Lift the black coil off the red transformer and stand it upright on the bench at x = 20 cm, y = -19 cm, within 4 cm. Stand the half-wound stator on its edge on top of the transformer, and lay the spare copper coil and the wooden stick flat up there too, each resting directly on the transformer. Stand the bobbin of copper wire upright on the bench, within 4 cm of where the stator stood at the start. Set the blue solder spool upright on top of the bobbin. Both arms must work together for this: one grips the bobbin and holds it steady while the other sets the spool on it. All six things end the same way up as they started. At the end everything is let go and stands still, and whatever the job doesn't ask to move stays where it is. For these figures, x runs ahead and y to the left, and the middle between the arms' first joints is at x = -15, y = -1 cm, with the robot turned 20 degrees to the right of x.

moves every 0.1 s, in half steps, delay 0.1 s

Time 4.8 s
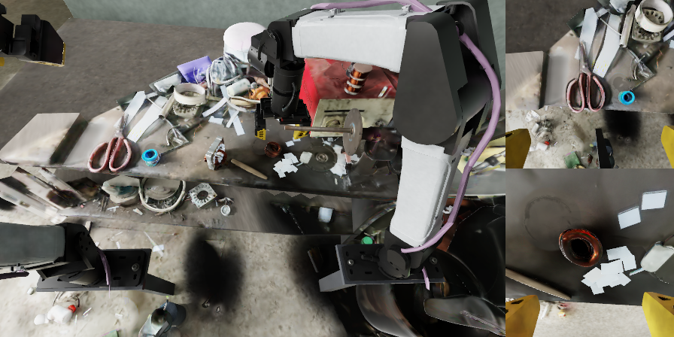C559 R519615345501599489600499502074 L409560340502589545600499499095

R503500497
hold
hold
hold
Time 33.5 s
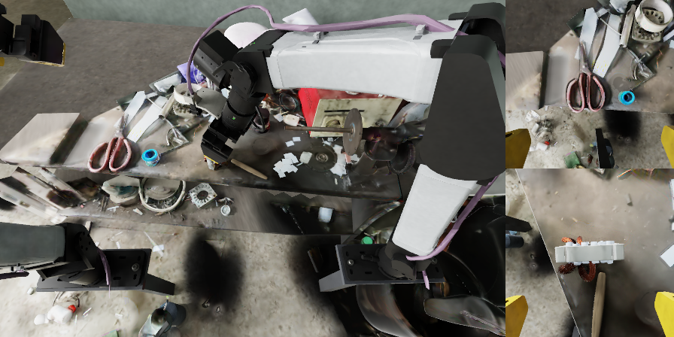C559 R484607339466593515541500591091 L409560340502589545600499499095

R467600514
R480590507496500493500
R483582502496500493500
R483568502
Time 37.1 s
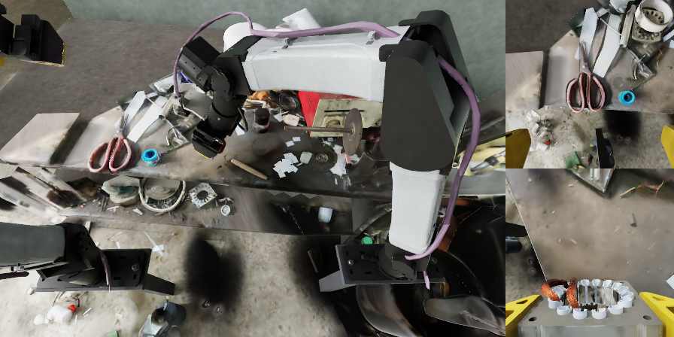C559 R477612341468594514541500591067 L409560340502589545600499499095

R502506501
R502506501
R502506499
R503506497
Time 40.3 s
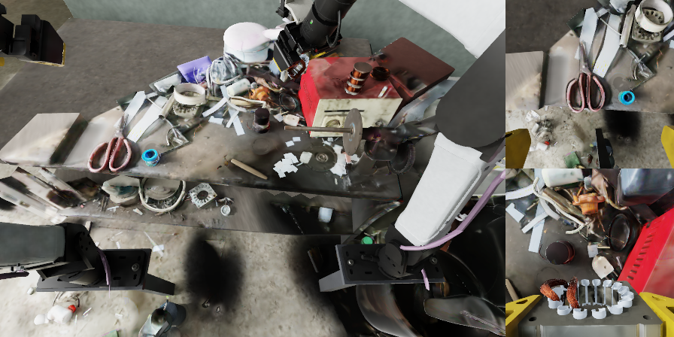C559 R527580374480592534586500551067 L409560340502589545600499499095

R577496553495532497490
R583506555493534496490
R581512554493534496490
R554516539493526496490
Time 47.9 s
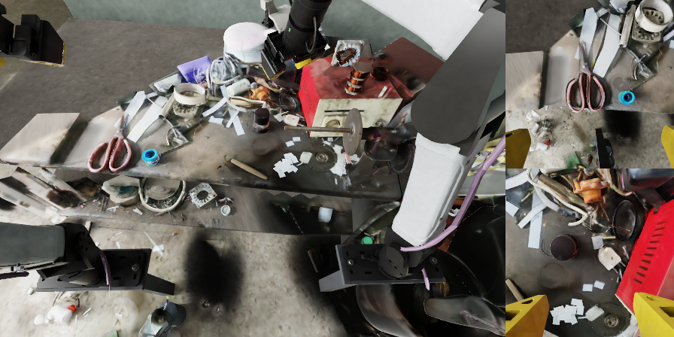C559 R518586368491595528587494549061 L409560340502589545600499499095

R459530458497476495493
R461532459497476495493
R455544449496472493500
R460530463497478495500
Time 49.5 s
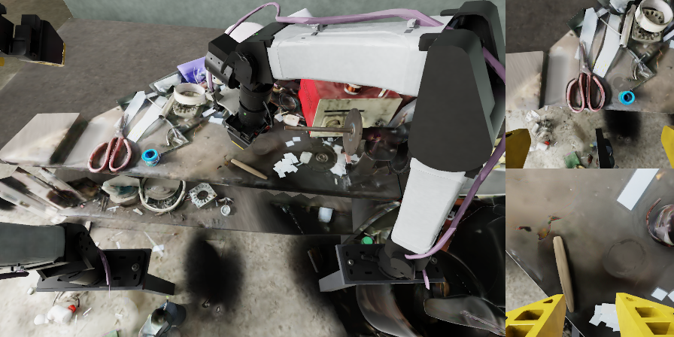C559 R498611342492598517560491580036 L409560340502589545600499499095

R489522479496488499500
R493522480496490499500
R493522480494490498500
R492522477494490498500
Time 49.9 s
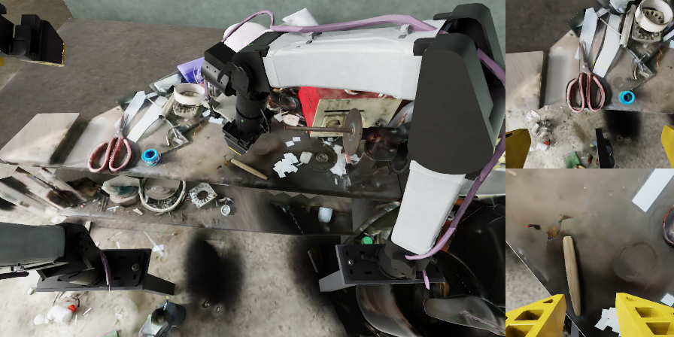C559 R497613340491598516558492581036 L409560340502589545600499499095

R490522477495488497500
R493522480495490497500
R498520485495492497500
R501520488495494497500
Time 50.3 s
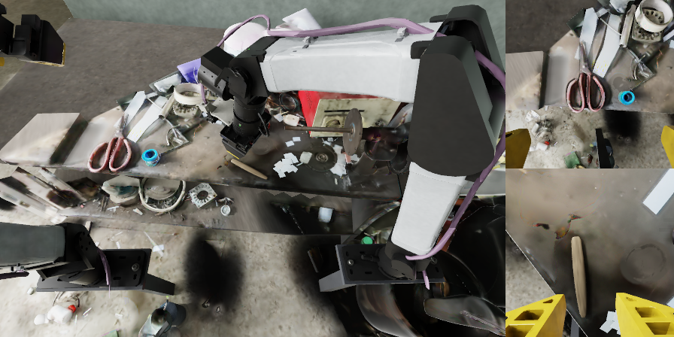C559 R496614338490598516556492583036 L409560340502589545600499499095

R503518488495494497500
R503518488495494497500
R501516490495494497500
R500514492495496497500
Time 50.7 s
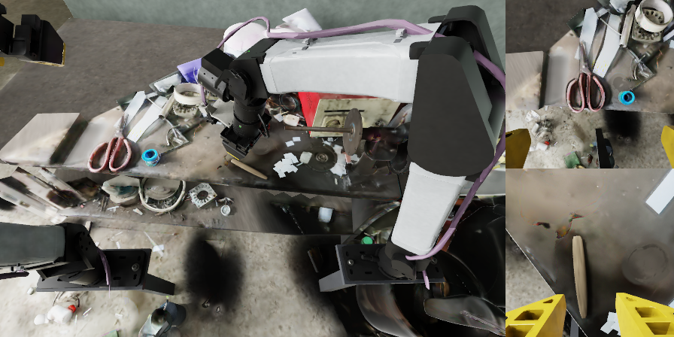C559 R496615338491598515555492583036 L409560340502589545600499499095

R500512494
R502510494
R501510496
R501510496
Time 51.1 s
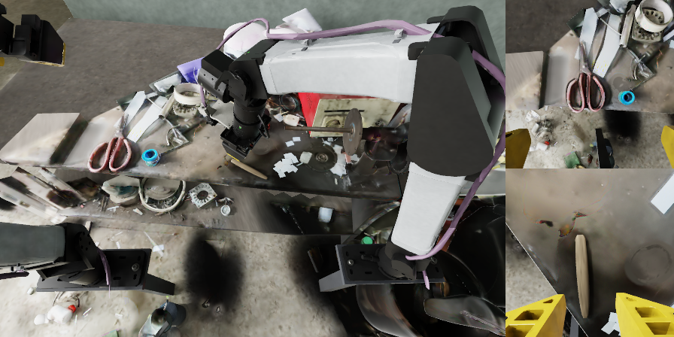C559 R496615337491599514554493584036 L409560340502589545600499499095

R502506499
hold
hold
hold
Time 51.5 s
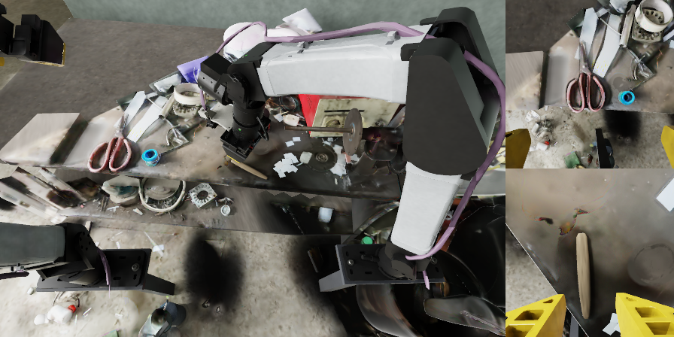C559 R496616337492599513553493584036 L409560340502589545600499499095

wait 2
R500516500
R500536500
R501562498
R501580496
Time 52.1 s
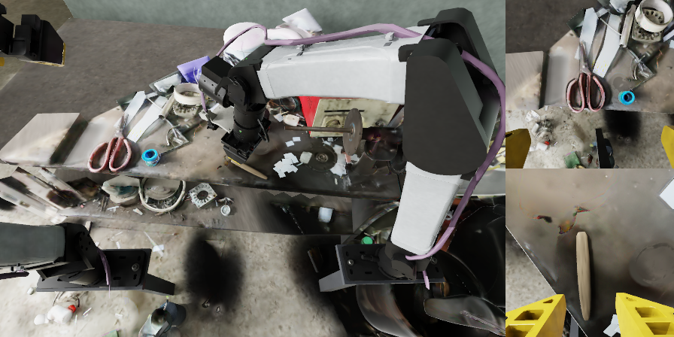C559 R497620336493599513553493584036 L409560340502589545600499499095

R496580499
R491570502505502505500
R486546507506502508500
R485532509506502508500
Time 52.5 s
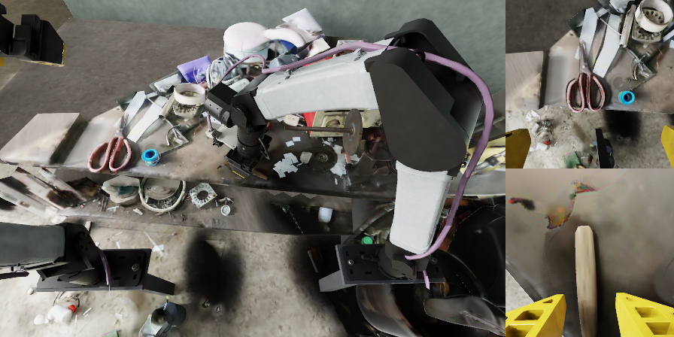C559 R498632335494599511553494585036 L409560340502589545600499499095

R487516509507502506500
R490510506505502505500
R492510506505502505500
R492510506505502505500
R492510506505502505500
R492510506505502505500
R492510506505502505465
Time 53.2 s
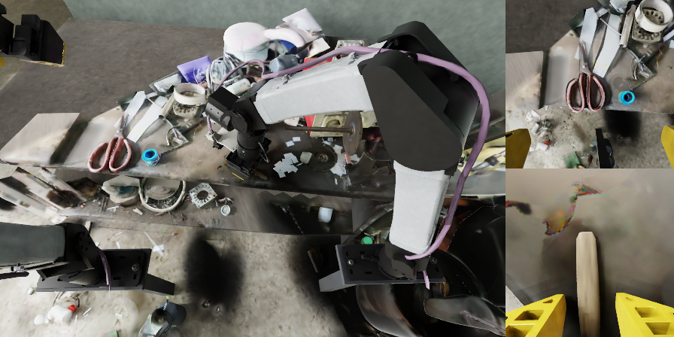C559 R498633335493599512553493585036 L409560340502589545600499499095

R490510506505502505465
R496510507503502503486
R498510506504502501488
R498510506504502501488
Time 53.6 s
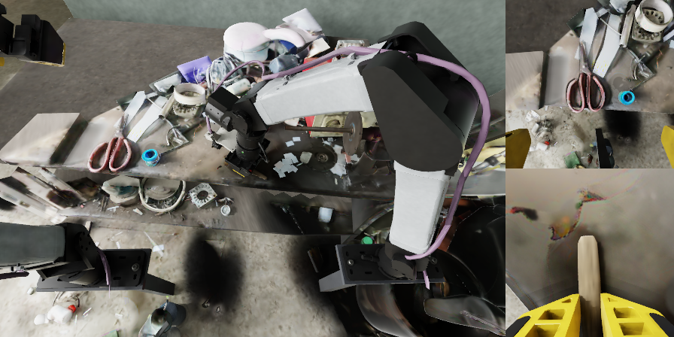C559 R497633335491599512553495585014 L409560340502589545600499499095

R498510506504502501488
R498488506
R498464506
R498426506
R498390506
R494394507
R499416504505502503490
R507448498
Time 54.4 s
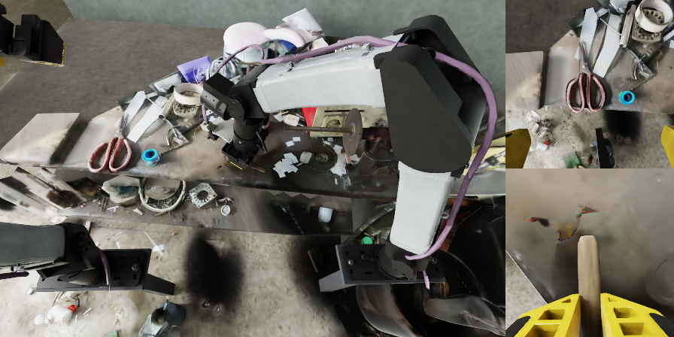C559 R495623336490599514553494585014 L409560340502589545600499499095

R510466494
R505468497
R500468500
R497468503
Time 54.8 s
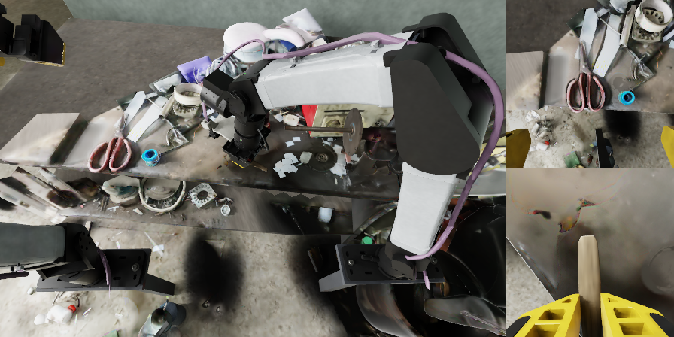C559 R497623335493599512553494585014 L409560340502589545600499499095

R495470505505502505490
R497482503
R499494502
hold
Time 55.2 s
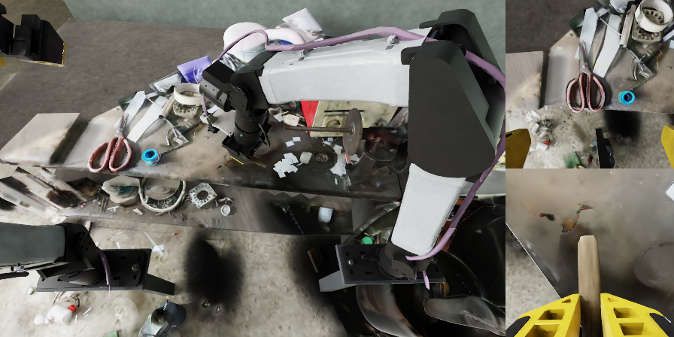C559 R496618335491599514554493584014 L409560340502589545600499499095

R500506500
R500506500
R500504500
R500504500
R500504500
R500504500
R500504500
R500504500
R509490519500508500490
R518476536500514500490
R532454560499526502490
R543440580499534502490
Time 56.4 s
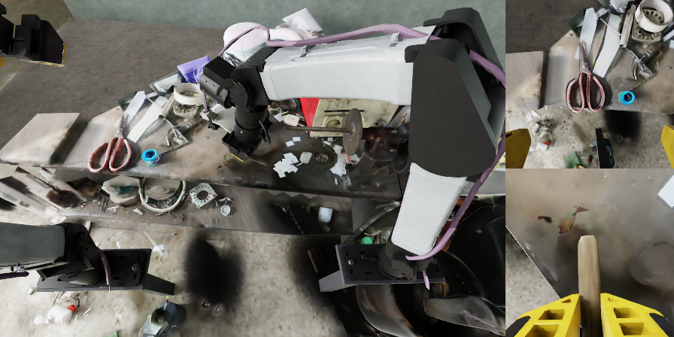C559 R497615339490598515558493581014 L409560340502589545600499499095

R551440582498538499490
R554448572497534497490
R552462561493530494490
R554474555490528491490
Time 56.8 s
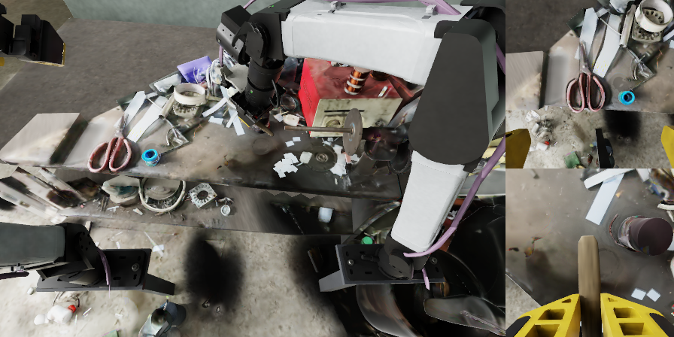C559 R503602354489597521572494569014 L409560340502589545600499499095

R558478556489530493490
R560478555491530494490
R547492533491522494490
R547492533491522494490
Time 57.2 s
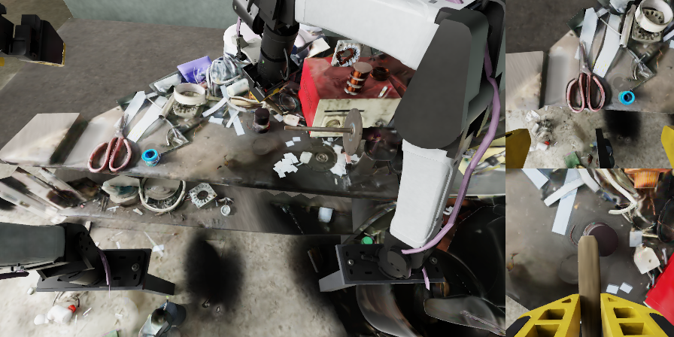C559 R511595364492597522582494557014 L409560340502589545600499499095

R550494538491524494490
R539498533493520496490
R552500538493526496490
R562500539493530496490
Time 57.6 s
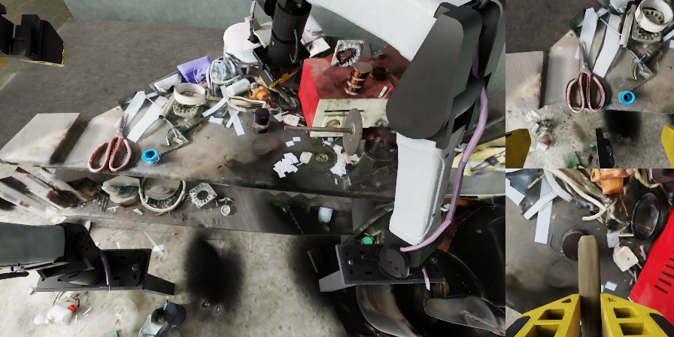C559 R516592370494597522587494548014 L409560340502589545600499499095

R556502537493528496490
R566508540493532496490
R573514538493534496490
R564518531493530496490
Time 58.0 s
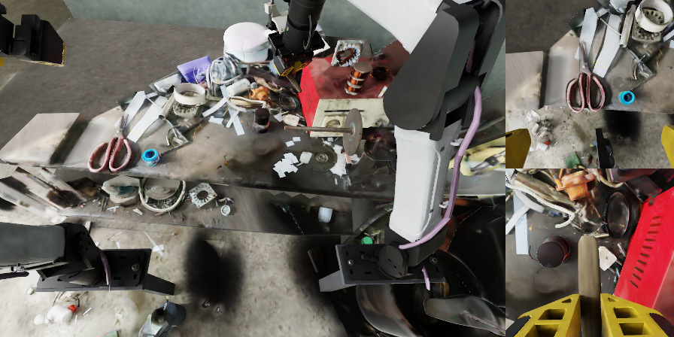C559 R525589377497597523594495534014 L409560340502589545600499499095

R572522533495530497490
R576524534496528499490
R578526535496528499490
R559526528496522499490
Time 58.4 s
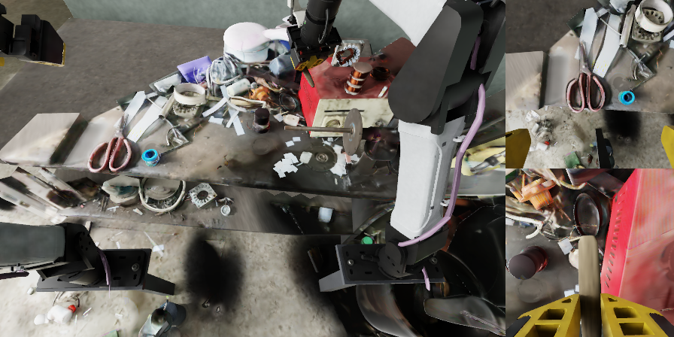C559 R537589382500597523598495519014 L409560340502589545600499499095

R548534523492518498490
R540540521488518497490
R536544522486516496490
R529534516488514497490
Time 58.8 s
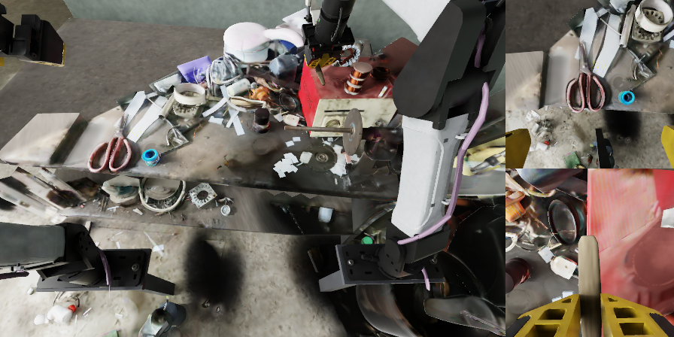C559 R543592385502598520599495511014 L409560340502589545600499499095

R525532509488510497490
R518532503487506495490
R514534504487504495490
R514538502487504495490
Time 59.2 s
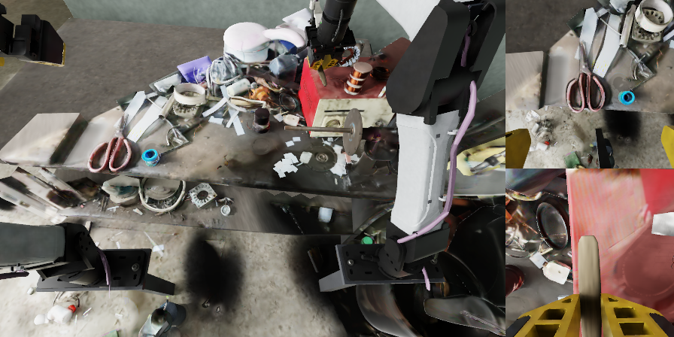C559 R545595387504598517600495507014 L409560340502589545600499499095

R516540500485504494490
R518536501486504496490
R518536503486504496490
R516530500488502497490
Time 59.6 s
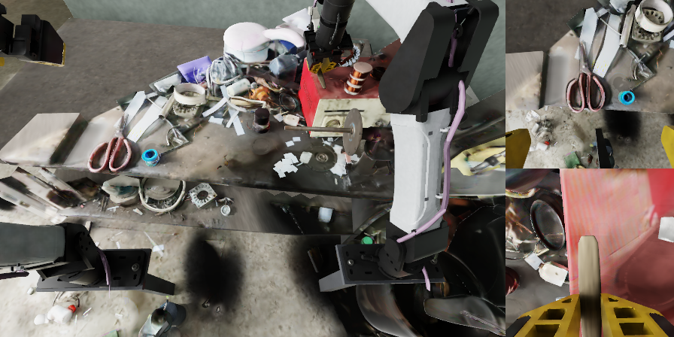C559 R546598387505599514600494507014 L409560340502589545600499499095

R512524501490502497531
R509520498492502498531
R509518498492500498523
R509520498492500498500
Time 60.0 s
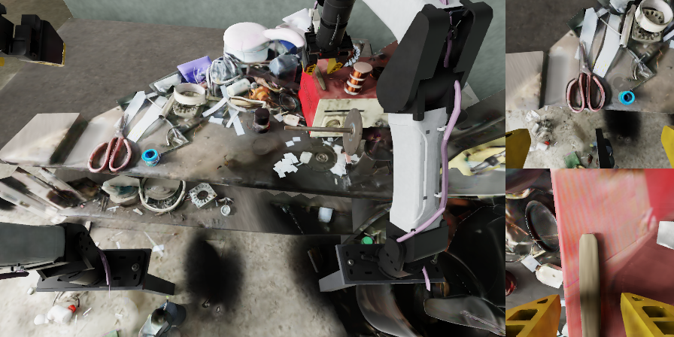C559 R546598388505599513600494506043 L409560340502589545600499499095

R509520498492500498500
R507518498494500498500
R505512497
R504510499
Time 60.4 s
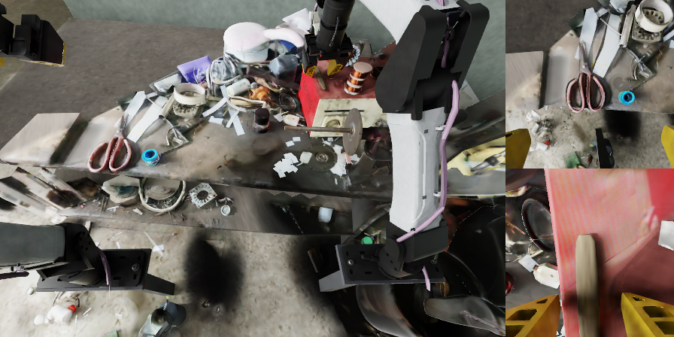C559 R547600387506599511600494506043 L409560340502589545600499499095

R504510499
R504510499
R502508499
R502508499
R504508499
R502508499
R502508499
R502508499
R502508499
R502508499
R502508499
R503494497501500498500 L500502500
R501482496504500499500 L502504501500502500500
R502452492512502501500 L502508499502504499500
R503424488518502503500 L504514499502506499500
R504422486520502503500 L504510499504506499500
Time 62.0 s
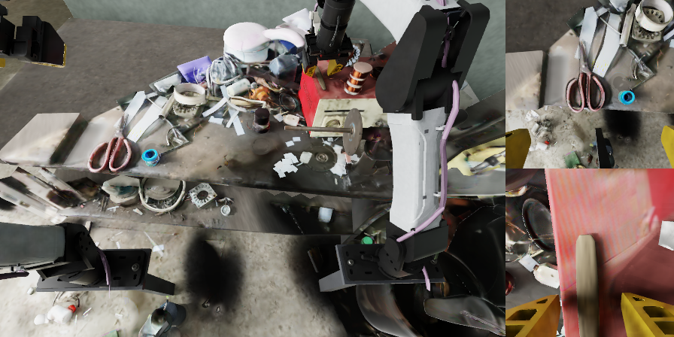C559 R547600387505599511600494506043 L410561340502590544600498499095

R506394483526502505500 L504506501507508498500
R508364479531500508500 L505506503509510498500
R508338479537500510500 L506510502509510498500
R500356484534500511500 L505506503509508498500
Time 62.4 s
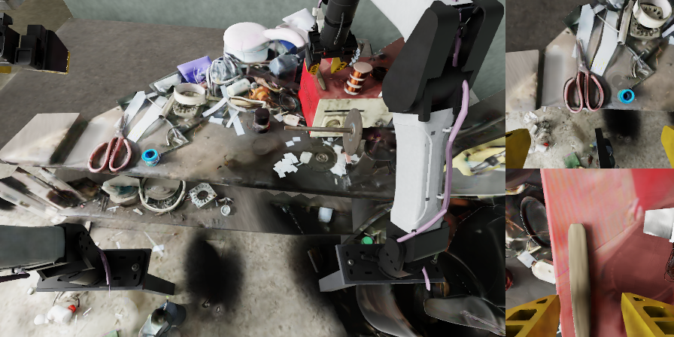C559 R549594385506599515600493505044 L410563340504589545600497496095

R492380490530500510500 L503500505509506498500
R498386483532498511500 L507506506511510499500
R504380478538498512500 L510518503511516497500
R506382479542498513500 L515530500514520495495
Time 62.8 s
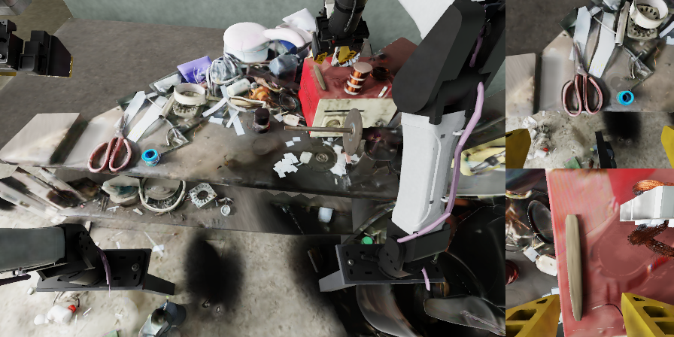C559 R550587383505598519600494505044 L411566339507588546600496492095

R501384488546498514500 L514530504516522494495
R496402499546496514500 L517528506518524494494
R493420504544496514500 L518526511520526493500
R493428504545494512505 L518528511522528493500
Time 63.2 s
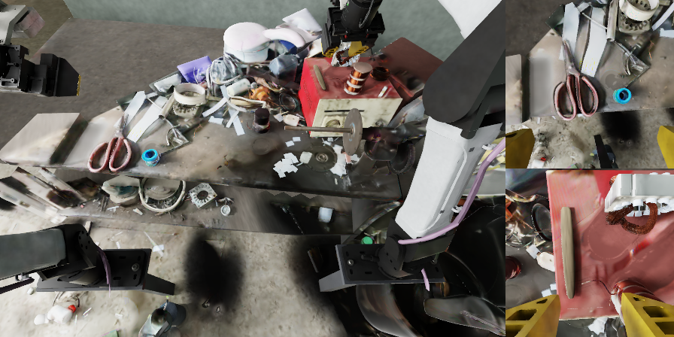C559 R553581380503596528600495505044 L412573338514586549598493484088

R494420507548494513505 L520530509522528493500
R494412509552494514505 L520530509522530493495
R496408509554494514500 L522530510524532494495
R498410508554494514500 L522532510525532492495
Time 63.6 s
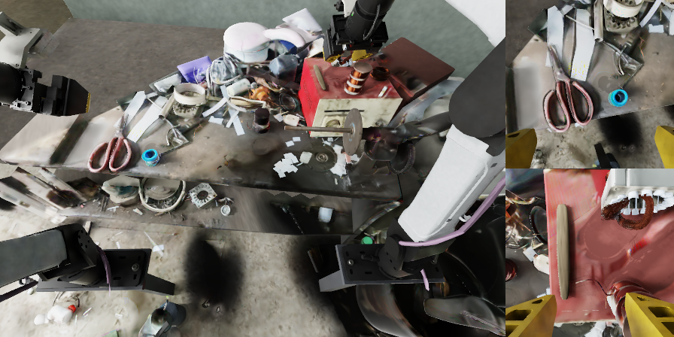C559 R555582378501593537600496506050 L414580337523582552596491473083

R498412506554494514500 L525534509527534493500
R499414504554494514506 L527536509527536493495
R499412504554492514506 L527536509529536493500
R499412502554490514506 L527538509529538491495
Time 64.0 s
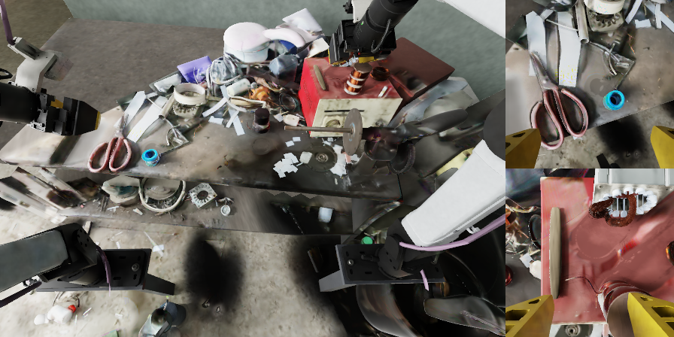C559 R558582376500588547600496507055 L417589337534577554591489459078

R499412502554490514500 L527540507532538490500
R499416498554490514500 L529544508532540490495
R497416497556490515500 L531548506532542490500
R500418494556488515506 L531550508532544490494
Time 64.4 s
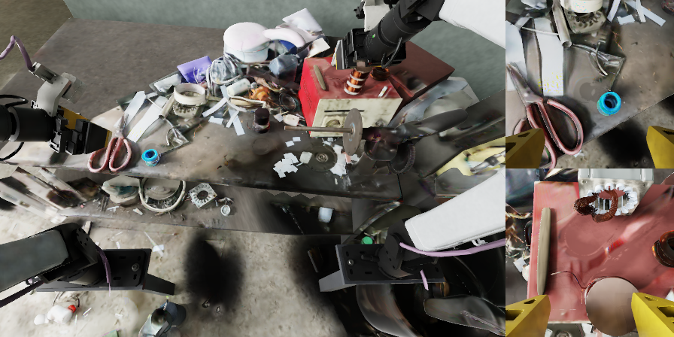C559 R562582373499582557600496508058 L420599336546570555582489444072

R500420494554488514506 L530546506532542490500
R494420498546490512500 L523526506529532491500
R491420502545488512500 L521518506529528491500
R489418501545488512500 L519514505527526493500
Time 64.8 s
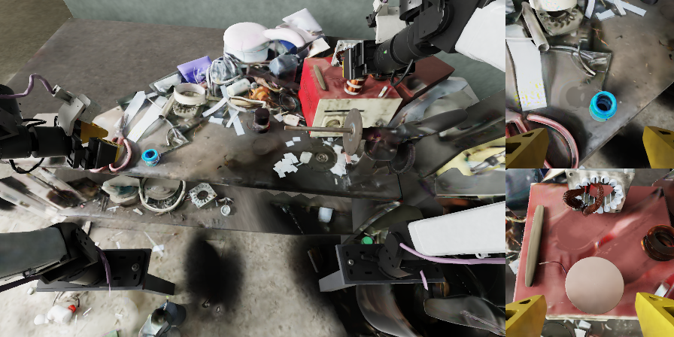C559 R565583370496576565600497509064 L423606336557563553573492432068

R493424494545488512500 L520520501521524491500
R491420496543490511500 L519516499517520492500
R487416501543488511507 L517510498515516491495
R487416503543488509507 L515508498513514491495
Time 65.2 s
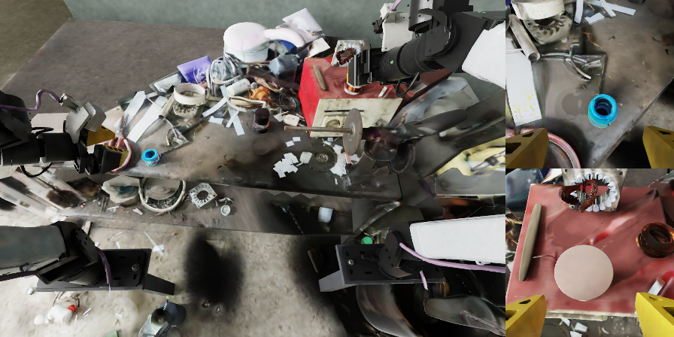C559 R567584368494572569599498510067 L424610336562559552566496425066

R487420501541490509500 L516510496511514490500
R486422498541490509500 L514512493509514490500
R485420500541490509500 L516512494509514490500
R485418502539490510500 L514508493509512490500
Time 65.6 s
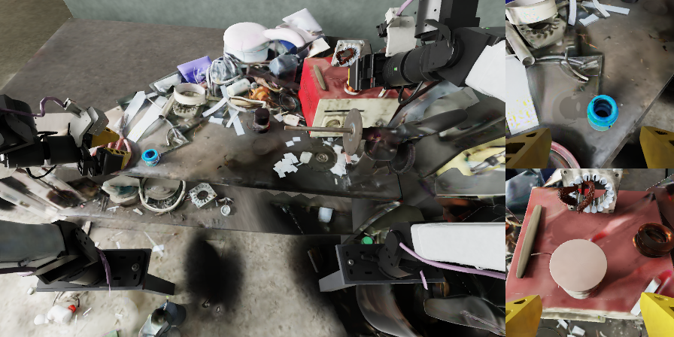C559 R569585366493568573599498511070 L425613337565557550562498421064

R484416506537490510500 L514502493507508489500
R481416508535490509500 L512498493506506491500
R480420507533492509500 L512496493504504491500
R478422505531492506500 L510496492503502490500
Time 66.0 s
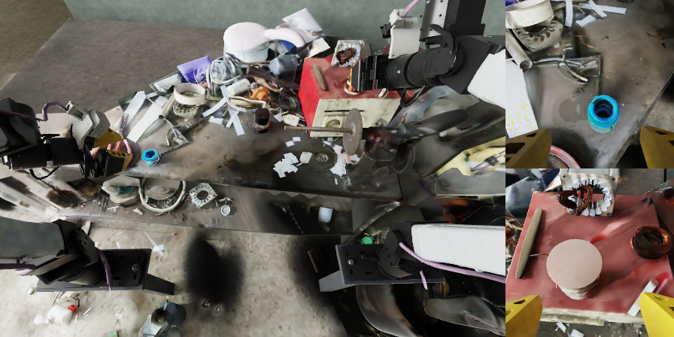C559 R569584366492566575599499512070 L425614337567555550560501420064

R480422505530492506500 L510496492501502490500
R482428504527494507500 L510496492501502490500
R487448503519494505500 L510496494500502492500
R491470504512496503500 L508498494500502494500
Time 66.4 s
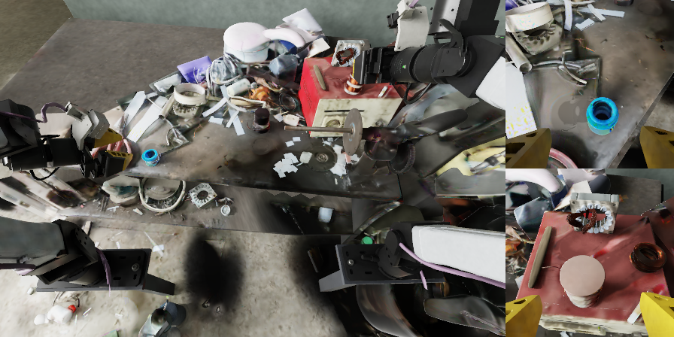C559 R568576367489557581599499514070 L426613336568553551559500420064

R495486503 L505500495
R498494501 L503502497
R498496501
hold
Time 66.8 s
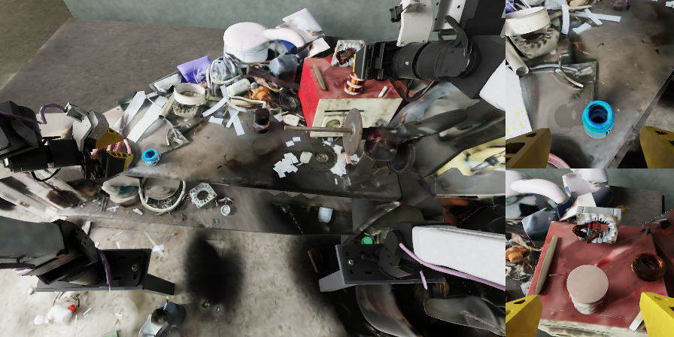C559 R567575367487555582599500515070 L427613336570551550559499419064

hold
hold
R502496501
hold
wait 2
